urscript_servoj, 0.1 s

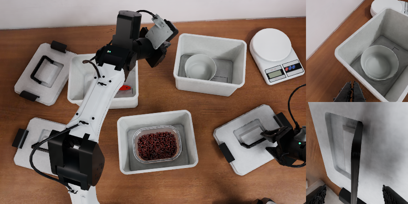R joints -41 86 42 -47 -37 18, 230 -316 66, 39 45 -81, -74 -38 -56, 53. L joints -17 119 108 -31 30 29, 510 -2 231, 46 -67 -58, -85 -53 -6, 0. Camera 82 26 913, 33 3 -94, -3 -100 -4
servoj([-0.7161, 1.4981, 0.7343, -0.8156, -0.6380, 0.3062]) # right
rq_move(99) # right
servoj([-0.2994, 2.0746, 1.8765, -0.5365, 0.5285, 0.4974]) # left
rq_move(255) # left

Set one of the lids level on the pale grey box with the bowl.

servoj([-0.6815, 1.5133, 0.6749, -0.7207, -0.6400, 0.3775]) # right
rq_move(107) # right
